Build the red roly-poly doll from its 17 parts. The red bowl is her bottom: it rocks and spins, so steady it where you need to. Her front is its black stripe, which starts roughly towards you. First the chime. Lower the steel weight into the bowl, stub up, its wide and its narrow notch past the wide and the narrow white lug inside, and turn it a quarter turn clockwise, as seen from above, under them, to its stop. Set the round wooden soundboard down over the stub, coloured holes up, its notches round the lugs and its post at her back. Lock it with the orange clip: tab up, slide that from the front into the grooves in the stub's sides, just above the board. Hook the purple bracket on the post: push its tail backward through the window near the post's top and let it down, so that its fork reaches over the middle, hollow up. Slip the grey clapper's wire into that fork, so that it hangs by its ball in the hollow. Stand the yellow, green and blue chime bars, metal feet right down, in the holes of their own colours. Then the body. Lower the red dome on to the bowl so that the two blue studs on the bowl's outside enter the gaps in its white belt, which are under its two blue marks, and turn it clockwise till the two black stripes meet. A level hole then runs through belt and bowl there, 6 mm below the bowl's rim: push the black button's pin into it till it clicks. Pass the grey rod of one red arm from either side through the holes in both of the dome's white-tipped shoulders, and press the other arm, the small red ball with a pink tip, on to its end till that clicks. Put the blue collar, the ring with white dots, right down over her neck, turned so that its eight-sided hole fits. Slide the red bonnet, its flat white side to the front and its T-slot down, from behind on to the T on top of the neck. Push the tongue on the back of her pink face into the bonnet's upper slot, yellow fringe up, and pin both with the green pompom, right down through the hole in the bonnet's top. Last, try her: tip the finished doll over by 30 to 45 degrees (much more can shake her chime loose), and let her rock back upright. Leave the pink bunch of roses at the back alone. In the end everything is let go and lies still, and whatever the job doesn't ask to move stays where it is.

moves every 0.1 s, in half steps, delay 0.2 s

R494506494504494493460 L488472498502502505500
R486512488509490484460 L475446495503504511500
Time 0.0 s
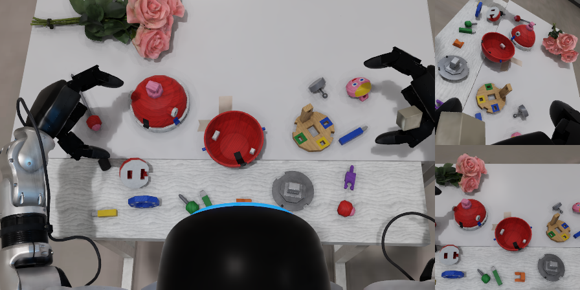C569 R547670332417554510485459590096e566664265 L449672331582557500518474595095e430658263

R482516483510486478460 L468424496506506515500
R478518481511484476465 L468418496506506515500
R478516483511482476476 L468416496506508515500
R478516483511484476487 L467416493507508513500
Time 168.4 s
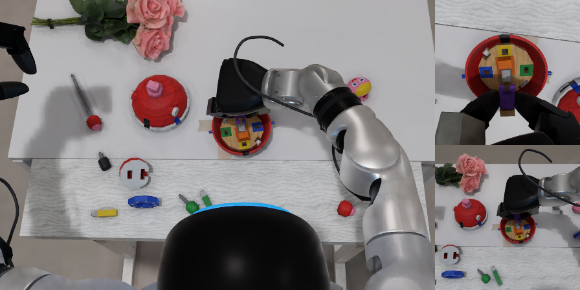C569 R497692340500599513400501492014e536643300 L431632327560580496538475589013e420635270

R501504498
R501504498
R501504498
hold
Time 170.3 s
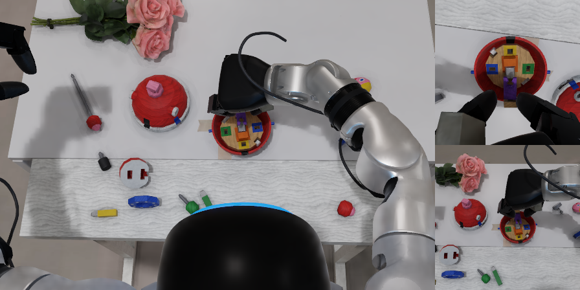C569 R498687339502599512400503491021e541641300 L431632327560580496538475589013e420635270

R495490502501500503505
R495490502500500504505
R495492502500500504505
R497494501501500503505
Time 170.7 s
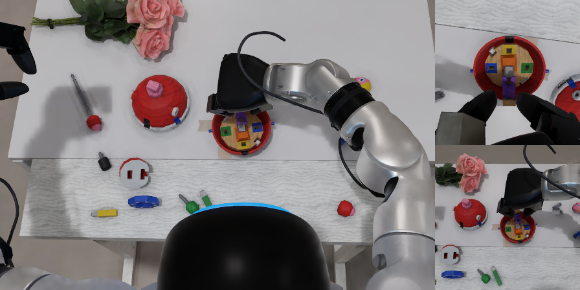C569 R498687339501599512400502491021e542641300 L431632327560580496538475589013e420635270

R497496501502500501505
R497498501500500500505
R498500499500500500505
R500502500500500500505
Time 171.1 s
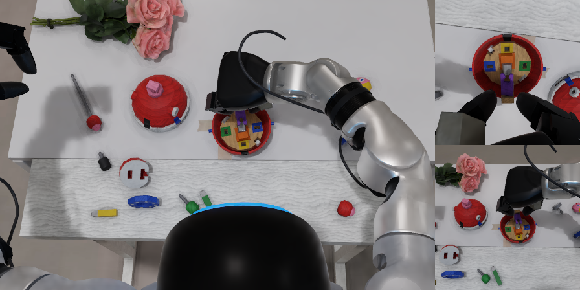C569 R498686339500599513400501491021e542641300 L431632327560580496538475589013e420635270

R502500501500500500505
R500502500500500500505
R500502500500500500505
R500500500500500500505
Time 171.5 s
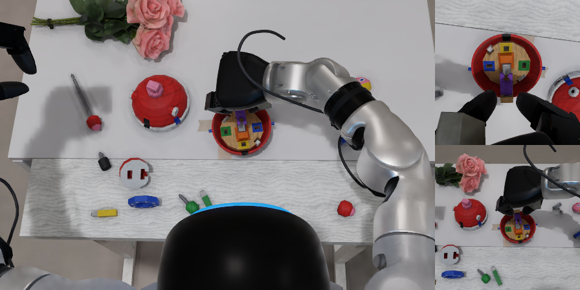C569 R497686339500599513400501491021e542641300 L431632327561580496538475589013e420635270

R500502500500500500505
R501498498497514505523
R503494499496528511523
R500486500494538519519
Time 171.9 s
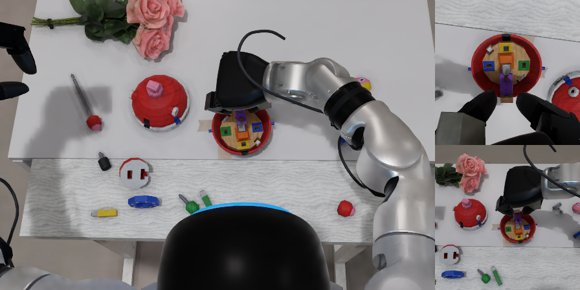C569 R498686339500599512400501492023e542641300 L431632327561580496538475589013e420635270

R495482502494538519513
R498482503494540519509
R503486504494540519507
R508488507495540520506
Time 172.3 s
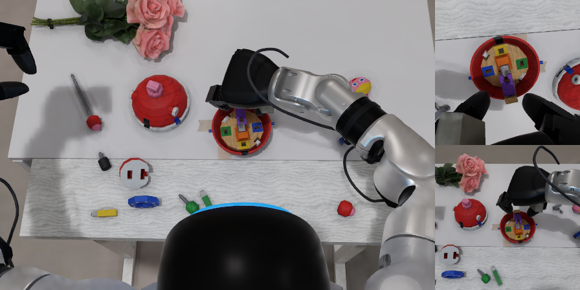C569 R498685339494599509401493514038e548645297 L431632327561580496538475589013e420635270

R511490509495540520505
R517494510495540520505
R521496512495542520505
R524498514495542520505
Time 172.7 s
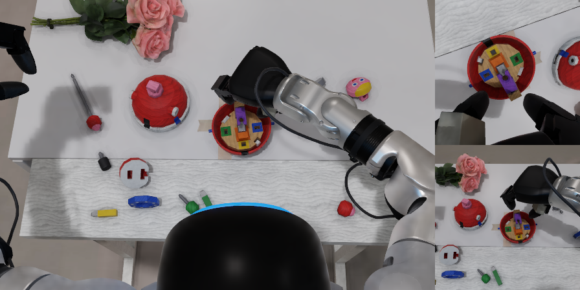C569 R500685340485599508409483537039e553650294 L431632327561580496538475589013e420635270

R526500515494540519505
R532504516495540518505
R536506518496540519500
R540508518496540519500
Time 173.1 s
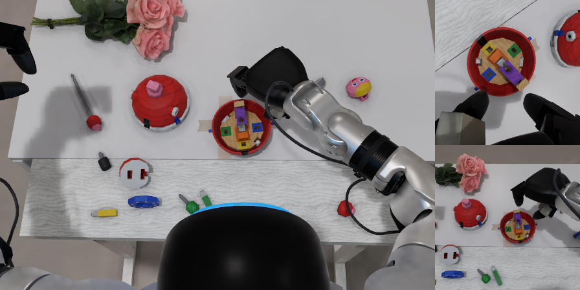C569 R504686341476597508423476559040e555654290 L431632327561580496538475589013e420635270

R542510519496540519500
R542512519496540519500
R544514520496540519500
R546516521495540518500
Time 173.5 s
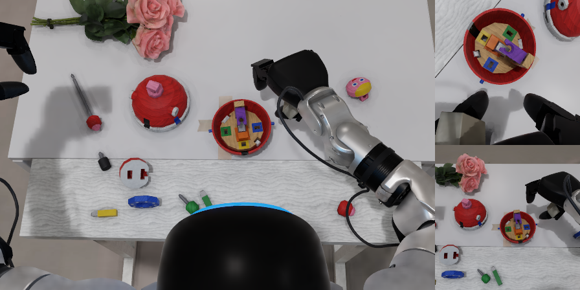C569 R511688344468594511443471577040e556657287 L431632327561580496538475589013e420635270

R547520522495540518500
R546522521495540518500
R544522520495540518500
R544522520493540517500
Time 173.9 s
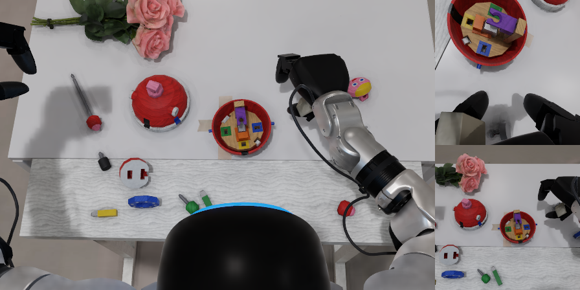C569 R518691348461591517466469589040e556660285 L431632327561580496538475589013e420635270

R541522516493538517500
R529518509496526511500
R523516508497524510500
R520514509498522508500
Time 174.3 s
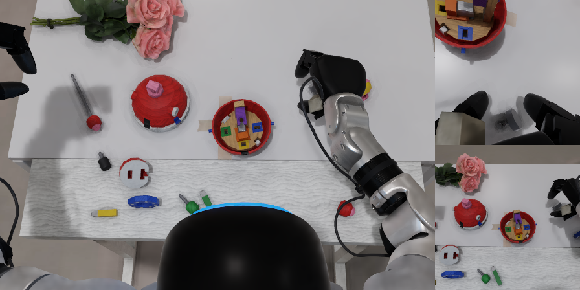C569 R525695351456587523491470595040e554662284 L431632327561580496538475589013e420635270

R519516506496522507500
R516512504497516505500
R512512502497514505500
R511512504497514505500
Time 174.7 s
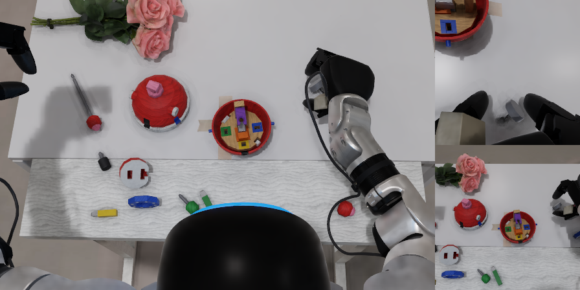C569 R528697353454585528506472596040e552663284 L431632327561580496538475589013e420635270

R511512504497516505500
R511512504497518505500
R509506505498512503500
R503502502
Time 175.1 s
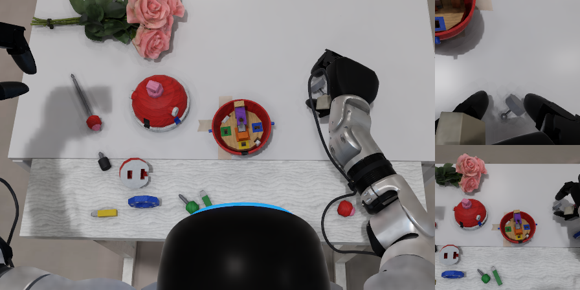C569 R531699354454583530517475595040e550664284 L431632327561580496538475589013e420635270

hold
hold
R496498500
R496498500
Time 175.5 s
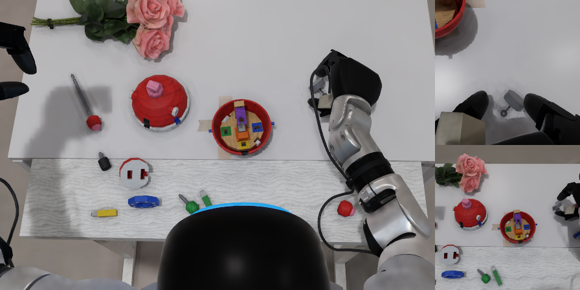C569 R532700355454583532522476595040e549664284 L431632327561580496538475589013e420635270

R496498500
R496498500
hold
hold
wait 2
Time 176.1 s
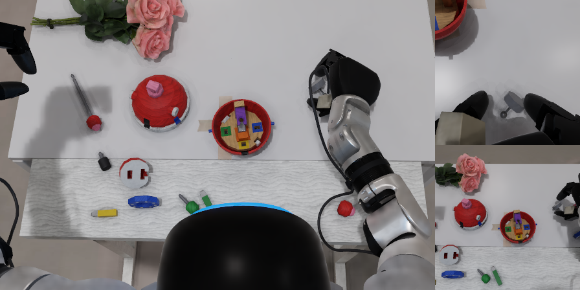C569 R531699355454583531521476595040e549664284 L431632327560580496538475589013e420635270

R503504502498514508500
R507506504495528513500
R513510505494540519500
R520512505491544520500
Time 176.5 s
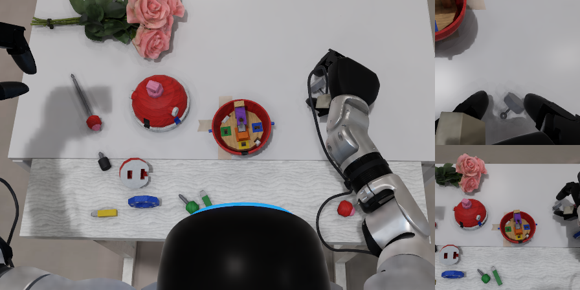C569 R531699355454582533524476594040e548664285 L431632327560580496538475589013e420635270

R518514508491544520500
R517516510489544519500
R514522508490540517500
R510522506491534516500
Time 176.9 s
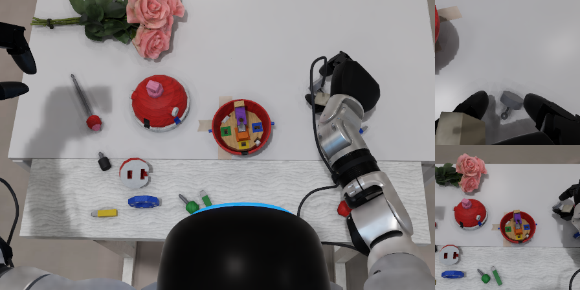C569 R533700357454578542548483586040e543664286 L431632327560580496538475589013e420635270

R506522506492528514500
R502520505493524512500
R498520503494522510500
R495522502495520509500
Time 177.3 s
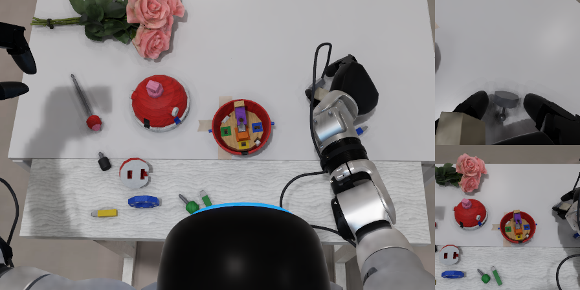C569 R534703359456576548565490575040e538660290 L431632327560580496538475589013e420635270

R496518500494512506500
R500516496495506504500
R503512495
R498504499
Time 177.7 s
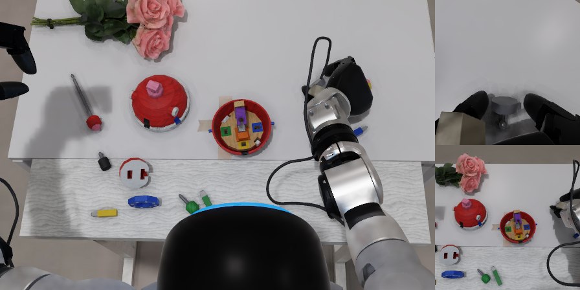C569 R533704360457575551572495569040e533654295 L431632327560580496538475589013e420635270

hold
hold
hold
hold
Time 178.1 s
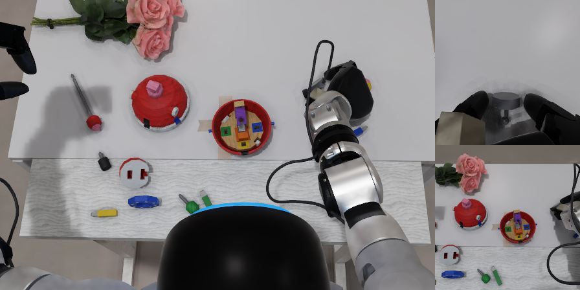C569 R534706359457575551573496568040e533654295 L431632327560580496538475589013e420635270

R499500502500500500460
R500500500500500500460
R500500500500500500469
R500500500500500500473
